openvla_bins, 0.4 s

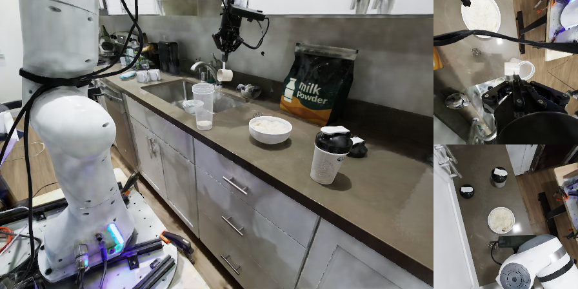R 31 -339 849, -16 87 46, -88 8 -47, 3. Camera 432, 0 -86 -51

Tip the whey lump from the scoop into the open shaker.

102 122 132 138 139 111 1
